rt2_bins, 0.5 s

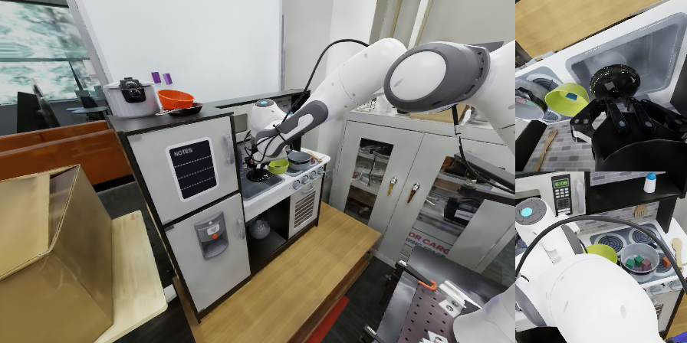R 805 -50 60, 31 -14 -94, 39 92 -1, 29. Camera 204 456 479, 67 -56 -48, -66 -75 -5

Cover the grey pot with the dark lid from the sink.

0 119 77 159 128 128 128 255
